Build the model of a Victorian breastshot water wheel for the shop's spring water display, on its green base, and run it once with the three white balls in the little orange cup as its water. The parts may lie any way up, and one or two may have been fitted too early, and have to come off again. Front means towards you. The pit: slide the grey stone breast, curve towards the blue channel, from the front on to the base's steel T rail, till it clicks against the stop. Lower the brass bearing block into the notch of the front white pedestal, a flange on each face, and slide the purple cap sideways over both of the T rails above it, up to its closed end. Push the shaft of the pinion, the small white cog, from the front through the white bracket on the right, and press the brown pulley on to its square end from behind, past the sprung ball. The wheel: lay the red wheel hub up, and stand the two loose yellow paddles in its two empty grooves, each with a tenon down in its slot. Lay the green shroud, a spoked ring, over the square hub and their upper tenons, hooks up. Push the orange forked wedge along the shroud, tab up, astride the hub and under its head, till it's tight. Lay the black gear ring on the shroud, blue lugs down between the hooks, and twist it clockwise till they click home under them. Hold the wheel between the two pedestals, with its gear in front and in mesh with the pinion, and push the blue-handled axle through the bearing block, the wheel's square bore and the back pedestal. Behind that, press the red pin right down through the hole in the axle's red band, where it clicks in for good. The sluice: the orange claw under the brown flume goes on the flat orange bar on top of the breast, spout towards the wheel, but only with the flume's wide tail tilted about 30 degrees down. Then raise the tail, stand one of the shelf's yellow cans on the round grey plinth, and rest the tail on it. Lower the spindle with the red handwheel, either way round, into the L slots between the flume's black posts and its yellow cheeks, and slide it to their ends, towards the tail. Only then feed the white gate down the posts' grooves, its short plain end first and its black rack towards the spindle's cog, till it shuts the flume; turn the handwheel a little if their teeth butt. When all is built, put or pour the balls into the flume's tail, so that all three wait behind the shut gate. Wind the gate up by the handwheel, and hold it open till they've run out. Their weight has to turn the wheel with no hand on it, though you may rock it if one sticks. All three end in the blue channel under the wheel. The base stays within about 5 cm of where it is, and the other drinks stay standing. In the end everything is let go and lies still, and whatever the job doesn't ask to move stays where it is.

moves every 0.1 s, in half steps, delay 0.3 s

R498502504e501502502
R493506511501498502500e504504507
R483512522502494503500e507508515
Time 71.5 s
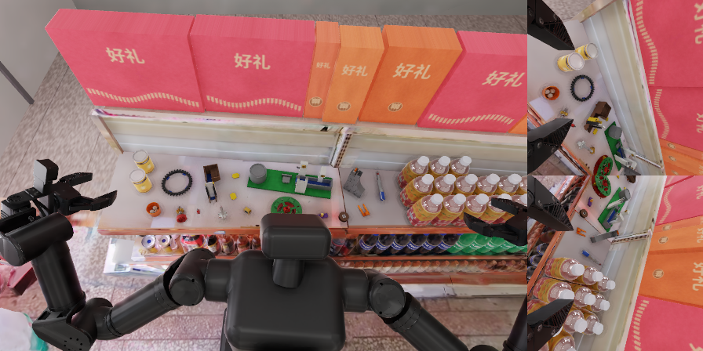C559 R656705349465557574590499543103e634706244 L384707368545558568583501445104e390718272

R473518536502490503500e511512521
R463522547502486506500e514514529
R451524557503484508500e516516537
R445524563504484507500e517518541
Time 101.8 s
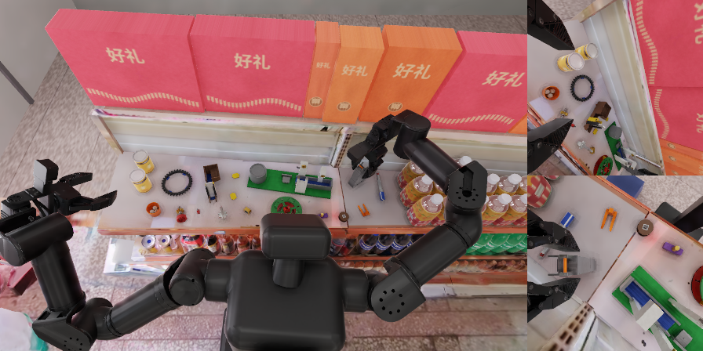C559 R597753407496600497442500582045e627675332 L384707368545558568583501445104e390718272

R500500500500500500490
R500500500500500500489
R500500500500500500489
hold
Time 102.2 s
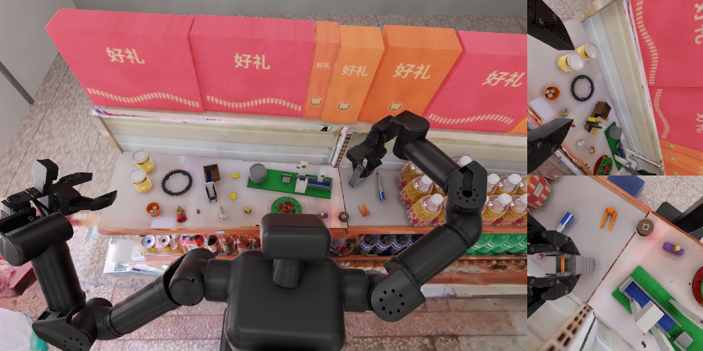C559 R597753407496600497442500581028e628674331 L384707368545558568583501445104e390718272

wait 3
R499464491
R499428484
R495404473
R492400460
R492438477
R494474499
R498496501
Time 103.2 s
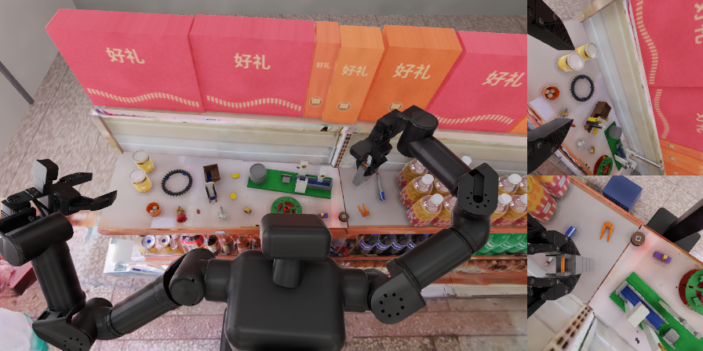C559 R597741401497600496442502582028e630671327 L384707368545558568583501445104e390718272

hold
hold
R498496501
R498496501
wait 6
R490494504e497498502
R464480514504504502490e491492508
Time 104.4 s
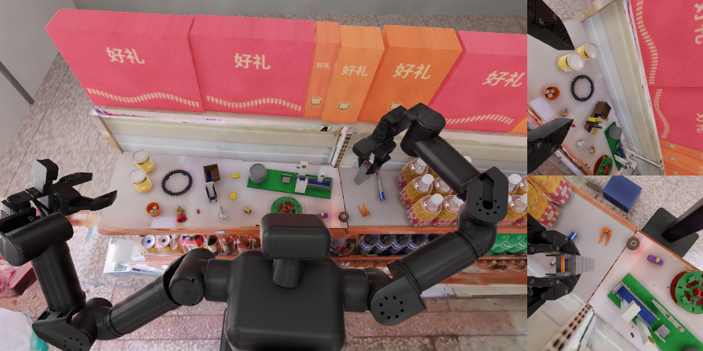C559 R596735400496600497442500581028e631669324 L384707368545558568583501445104e390718272

R428464524507506507490e480482517
R396448526508506509490e470474524
R376434524511508510490e462468529
R356430515511508510490e454464532
R352432501508510509490e449464532
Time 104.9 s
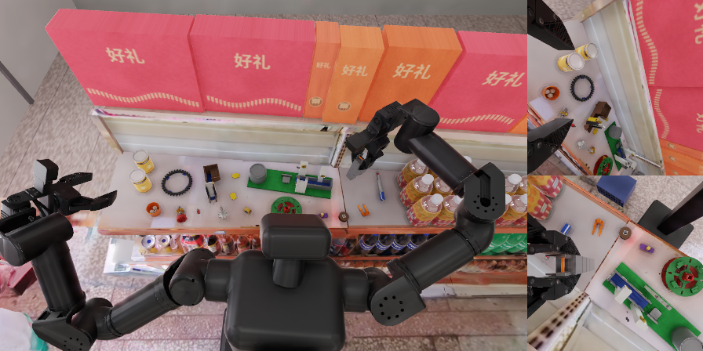C559 R586730403492600501446495584028e628667326 L384707368545558568583501445104e390718272

R355438487505508508490e447466531
R366448476504506507490e448468526
R383460468503506505490e450472522
R405470465502506503490e457476518
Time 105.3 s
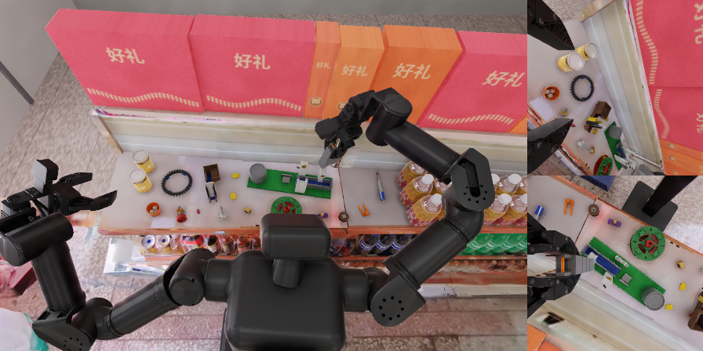C559 R558717405485599507454487588028e619660332 L384707368545558568583501445104e390718272

R431478470e467482511
R459488481e479490508
R484496493e490496504
hold
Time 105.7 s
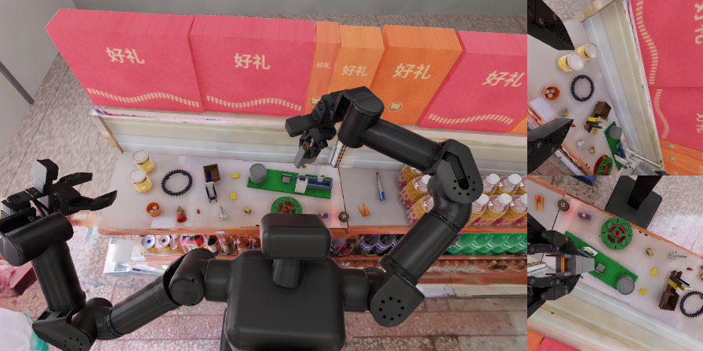C559 R536709399482598510460484590028e610655337 L384707368545558568583501445104e390718272

hold
hold
hold
R492508505497506502490e492500505
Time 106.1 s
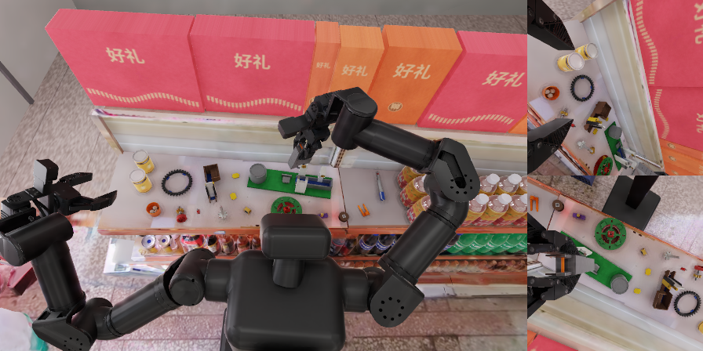C559 R532708397482598510460483590028e608654338 L384707368545558568583501445104e390718272

R471528514494516506490e474502519
R448556523489526509490e452506533
R438586525484536505490e432512545
R444610524483544499490e416520551
R455624512483546492490e409526548
R477624498485544484490e411530542
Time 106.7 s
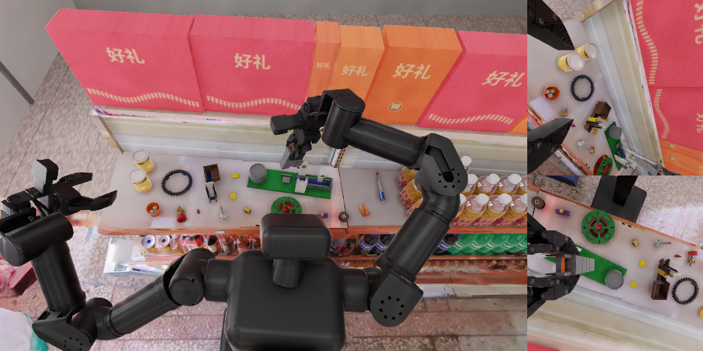C559 R524715401477597508475486596028e601654342 L384707368545558568583501445104e390718272

R492610484486536478490e419530532
R502586477489526479490e434526523
R503552482493514485490e461518513
R503522493498504494490e486508504
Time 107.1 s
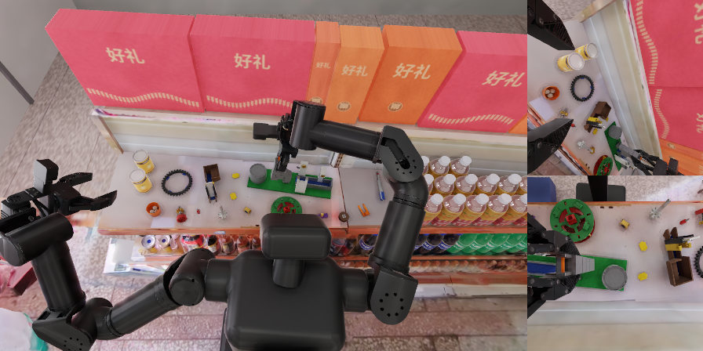C559 R517739402486599504507497600028e584658350 L384707368545558568583501445104e390718272

R500506500
hold
hold
hold
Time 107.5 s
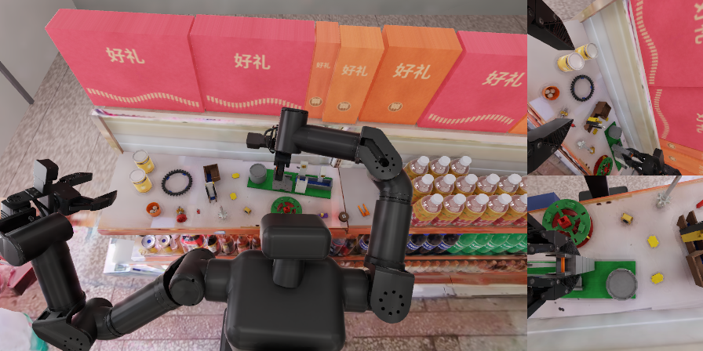C559 R517748400495600501515499599028e576662353 L384707368545558568583501445104e390718272

R504502502
R507502503
R508502505
R508502505
R508504505
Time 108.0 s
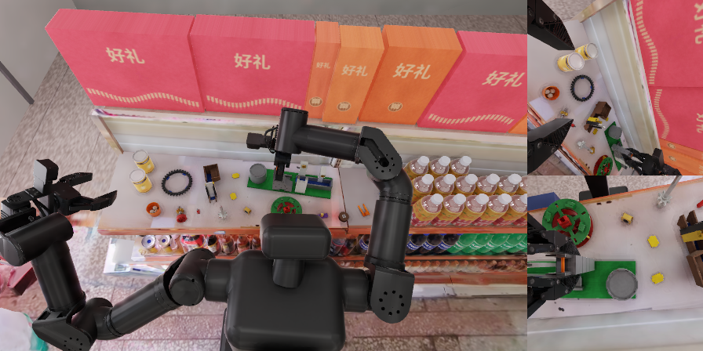C559 R517748400495600501515500599028e576662353 L384707368545558568583501445104e390718272

R508504505
R508504505
R509504504
R509504504
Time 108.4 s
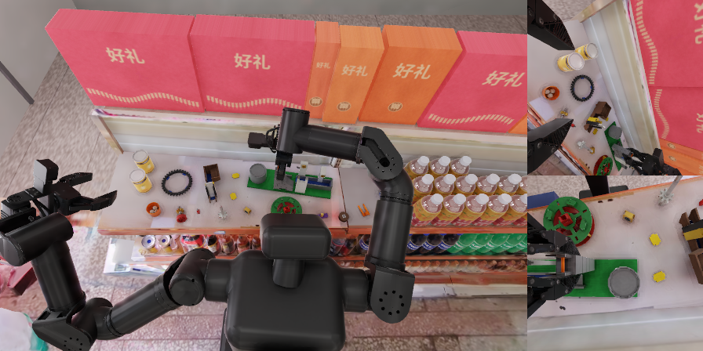C559 R518748401495600501515499599028e577662353 L384707368545558568583501445104e390718272

R507506503
R503508501
R503508501
R503510501
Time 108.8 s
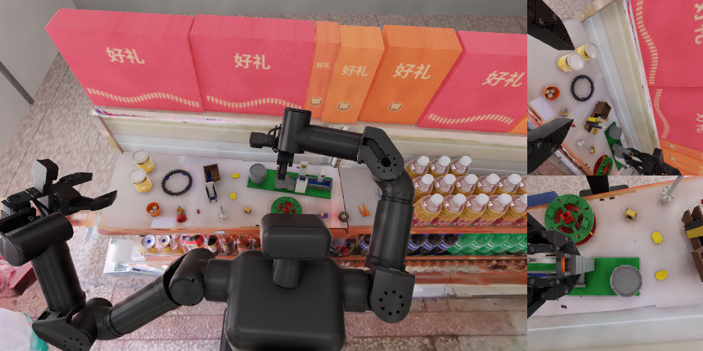C559 R519749401495600501515499599028e578662353 L384707368545558568583501445104e390718272

R501510502
R500508500
R500508500
R500510500
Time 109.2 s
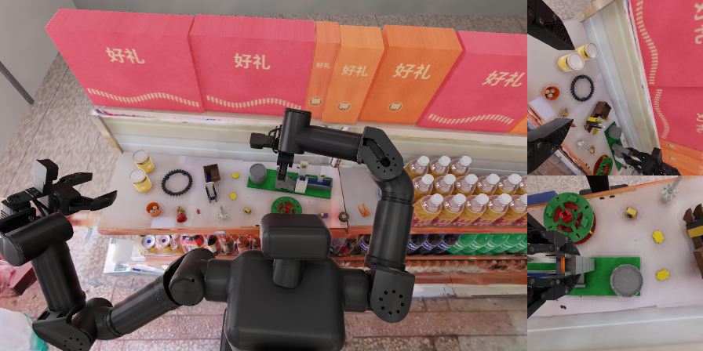C559 R519750401495600501515499599028e578663353 L384707368545558568583501445104e390718272

R502510499
R500500500
hold
hold
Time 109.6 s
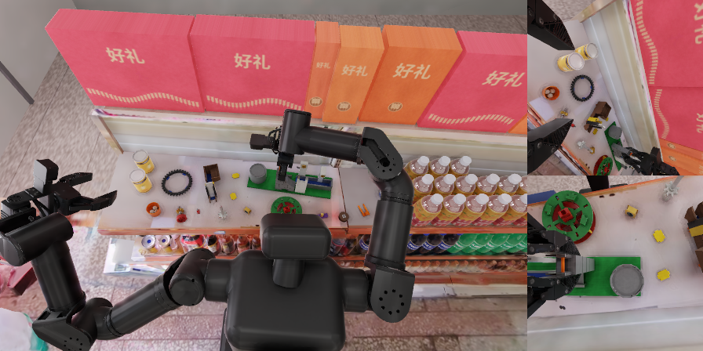C559 R519751402495600502515499599028e578663354 L384707368545558568583501445104e390718272

hold
hold
R501500502
R502500503
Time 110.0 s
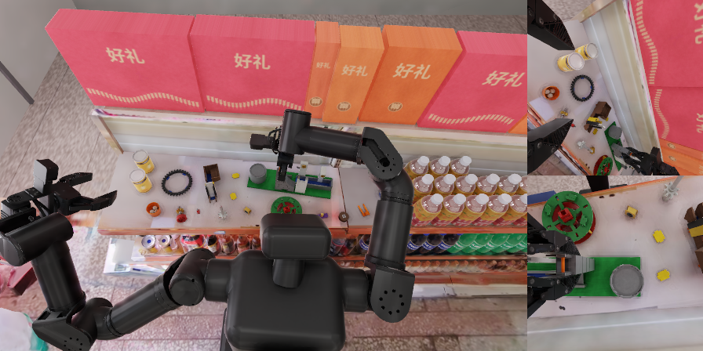C559 R519751401495600501515499599028e578663354 L384707368545558568583501445104e390718272

R502500503
hold
hold
hold
R500500504
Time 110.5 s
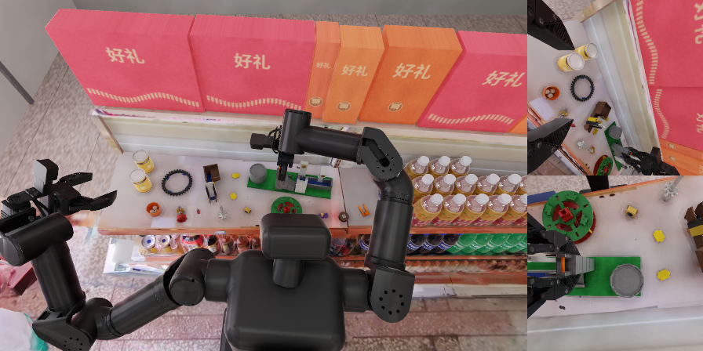C559 R520751402495600501515500599028e578663354 L384707368545558568583501445104e390718272

R503500508
R503500508
R501500509
R500500507
R502500506
R503500508
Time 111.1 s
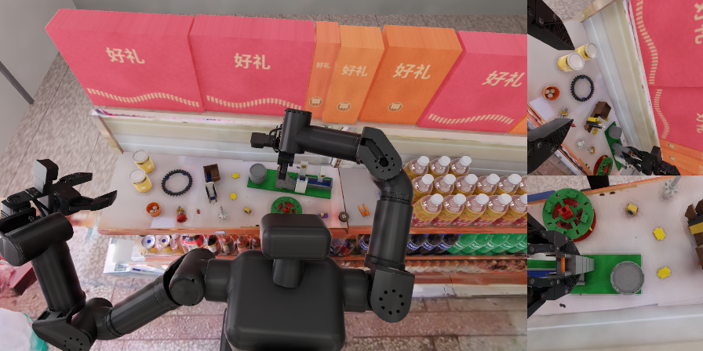C559 R520751403495600501515500599028e578663354 L384707368545558568583501445104e390718272

R501500509
R501500509
R502500506e505512504
R502500506e508512505
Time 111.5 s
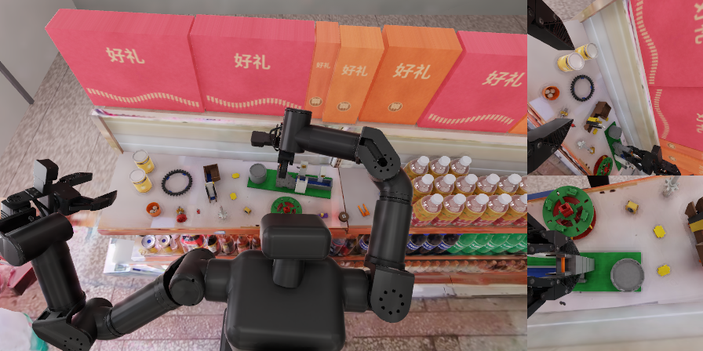C559 R520751405495600501515500599028e577664354 L384707368545558568583501445104e390718272

R500500504
R501500509
R502500511
R503500508
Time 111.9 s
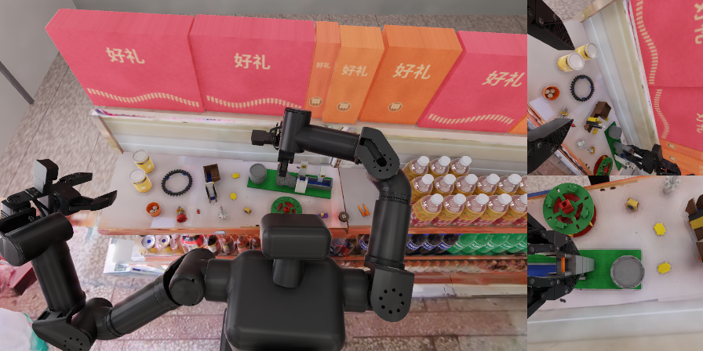C559 R521751406495600501515500599028e577665354 L384707368545558568583501445104e390718272

R502500506501500502490
R501500509
R502500511
R501500509
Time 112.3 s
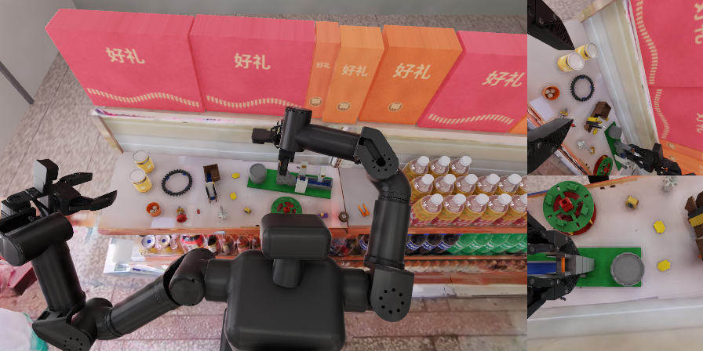C559 R521751408495600501515500599028e577665354 L384707368545558568583501445104e390718272

R500500507
R500500507e503514505
R501500509e504516507
R501500509
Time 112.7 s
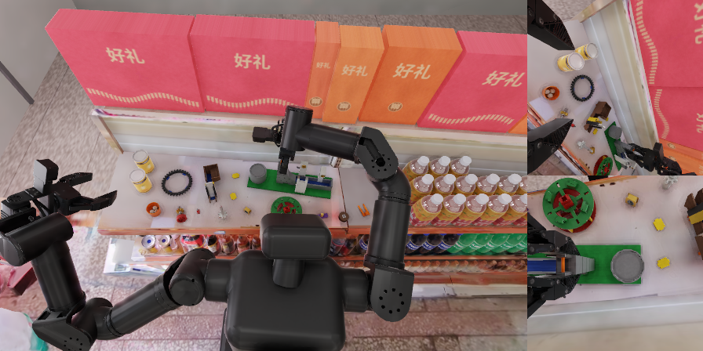C559 R521751409495600502515499599028e577666355 L384707368545558568583501445104e390718272

R502500511
R502500511
R502500511
R502500511
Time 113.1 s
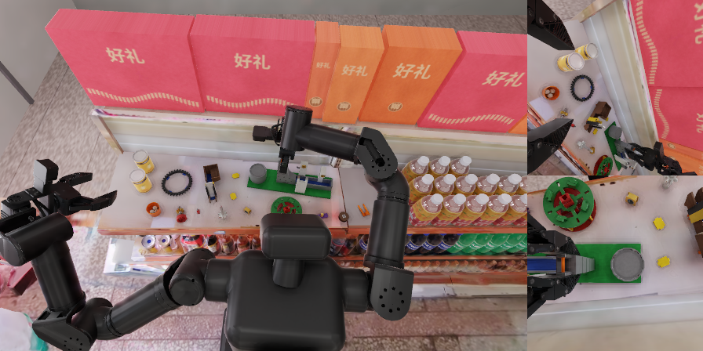C559 R521751410495600501515500599028e577668355 L384707368545558568583501445104e390718272

R503500508
R503500508
R503500508
R503500508
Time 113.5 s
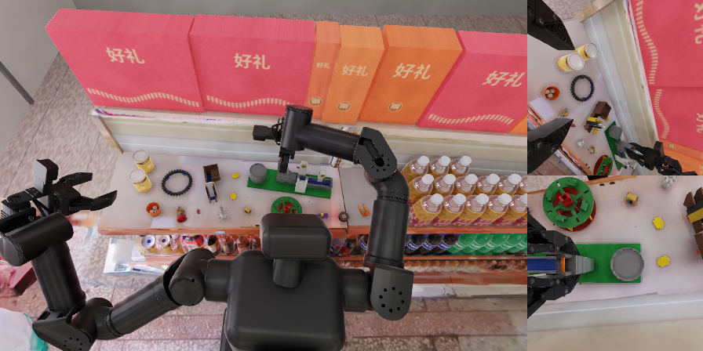C559 R521751410494600500515501599028e577668355 L384707368545558568583501445104e390718272

R503500508
R503500508
R503500508503502501514
R503500508503502501510
R502500506503500501507
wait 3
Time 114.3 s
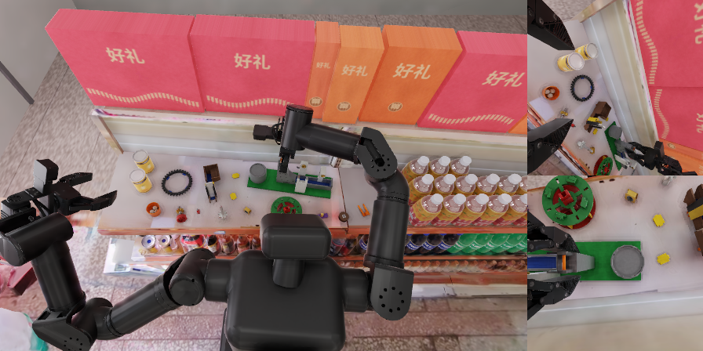C559 R521751411494600502516499599036e577667355 L384707368545558568583501445104e390718272

hold
R502466499
R503430498
R504412500
R504416500
R494426487500502500494
R482434476500502500494
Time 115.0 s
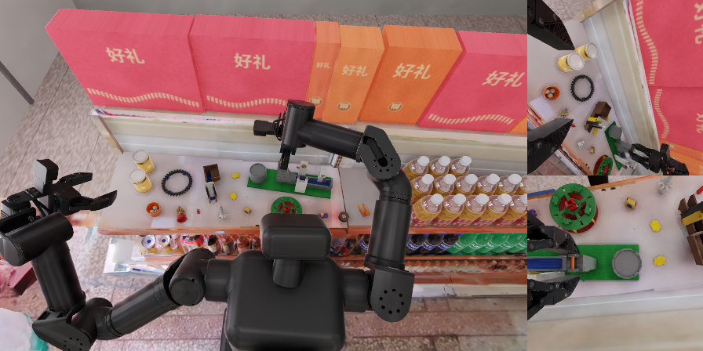C559 R521743411494600501515500599037e577663354 L384707368545558568583501445104e390718272

R483462480500500500495
R491486494
hold
hold
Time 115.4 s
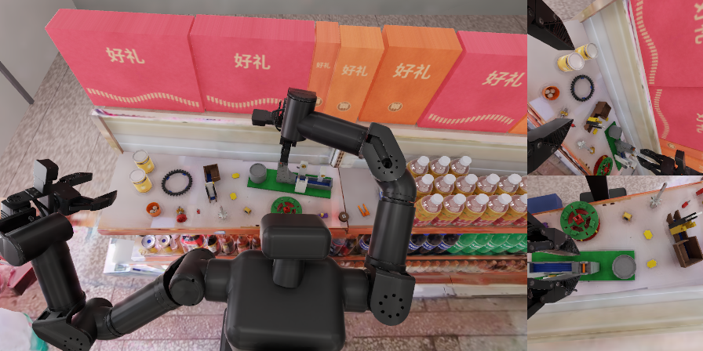C559 R520729408494600502516499599032e576656350 L384707368545558568583501445104e390718272

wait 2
R498502494500498500500e503498498
R495508482502494503500e517494497
R490514466503488508500e535492492
R482516450505482511500e548490486
R479516437506482513500e554488485
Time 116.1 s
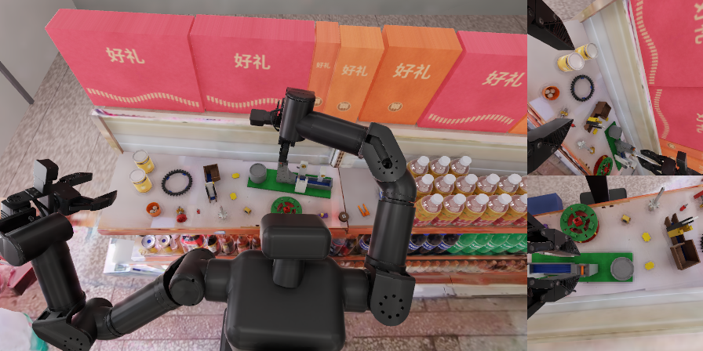C559 R519729406493600502515499599031e576655349 L384707368545558568583501445104e390718272

R480514430507484515500e557490481
R482510431507486515500e554492480
R488506439505488511500e543494482
R493502462502492506500e526496488
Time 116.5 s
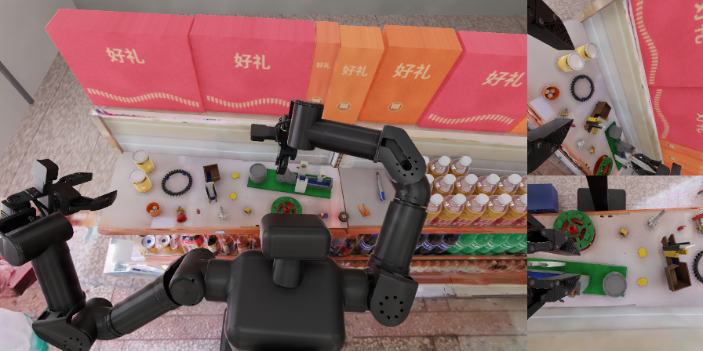C559 R515733396485599504504496600031e585653347 L384707368545558568583501445104e390718272

R498498485e511498495
R498498497
hold
hold
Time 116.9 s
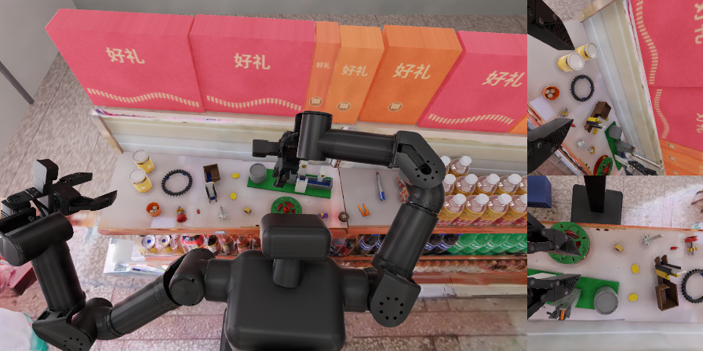C559 R513734386478597505498494600031e593652344 L384707368545558568583501445104e390718272

hold
R496502498e503502501
R490510495502498503500e503504501
R477520491503498508500e504506502
R469532484502498511500e503510505
R461540480501498513500e504514510
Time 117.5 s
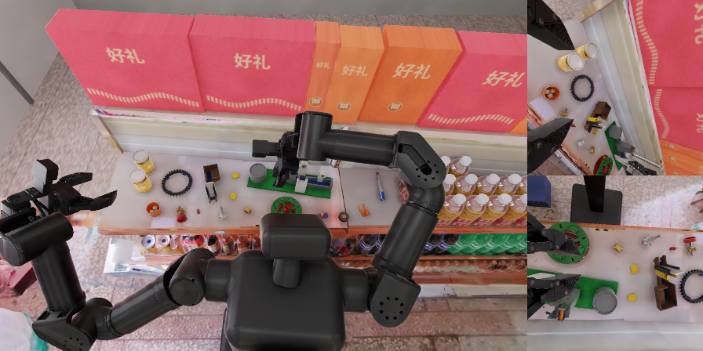C559 R512734386477597506498493600031e593652344 L384707368545558568583501445104e390718272

R453546475501498516500e504518510
R450546470500502519500e505520511
R448546467499506522500e505522511
R448544467499510522500e505524511
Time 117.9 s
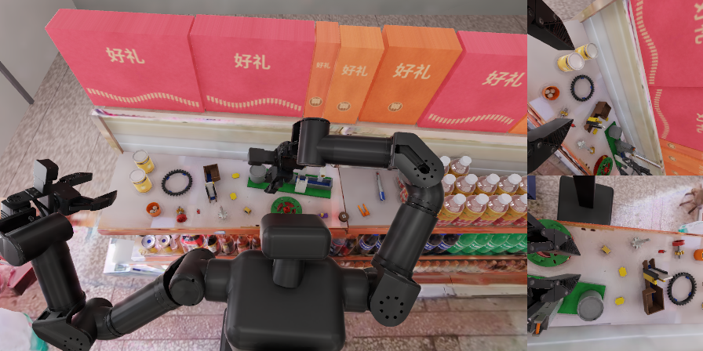C559 R504740383468594508497490599031e593654345 L384707368545558568583501445104e390718272

R451542467497516521500e503526512
R456538468497522521500e503526512
R467536474496526519500e505526511
R479534478493528516500e505526511
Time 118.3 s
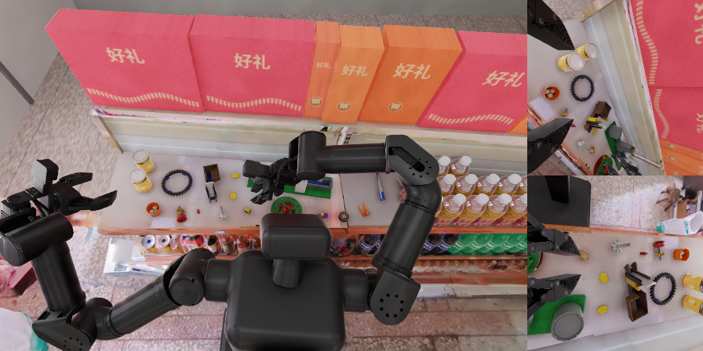C559 R492748377453588512505489599031e594658348 L384707368545558568583501445104e390718272

R491534486493534511500e504524510
R502534489493536507500e504524510
R514536491493534504500e503522508
R519534493494532502500e504520507
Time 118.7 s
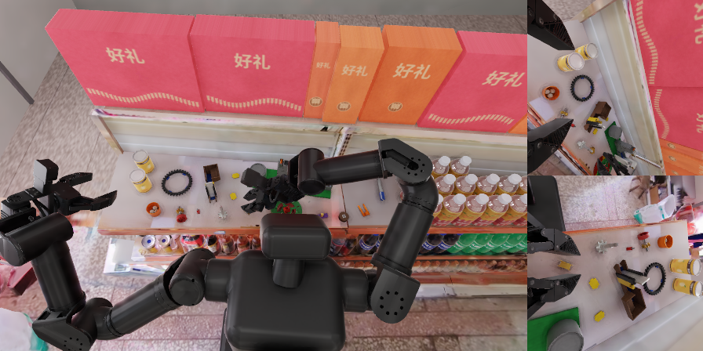C559 R485754373445581521527494596031e595663350 L384707368545558568583501445104e390718272

R525532494493528497500e503518505
R525528494493522497500e503514505
R521522496494518499500e504510502
R514516496497512499500e503508501
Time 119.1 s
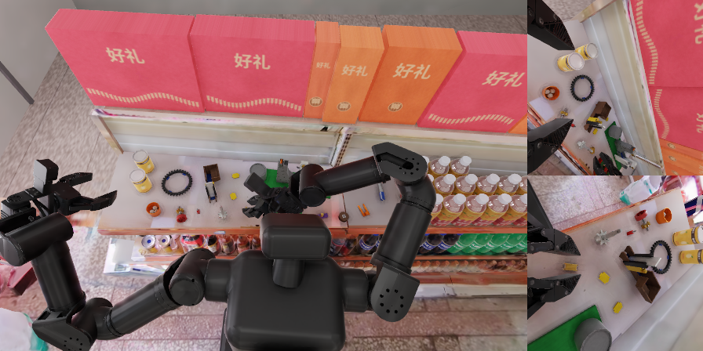C559 R488760373450580532551498586031e595667351 L384707368545558568583501445104e390718272

R506508498e501504502
R503504498
hold
hold
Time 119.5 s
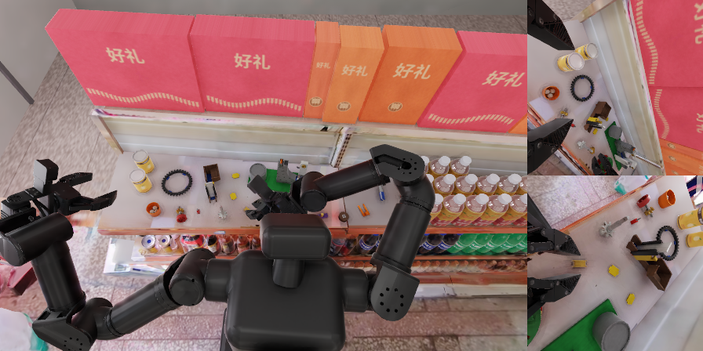C559 R491763372454581535560499580031e596669352 L384707368545558568583501445104e390718272

hold
R500506500
R497508499
R496510500
R495508503
R496508505
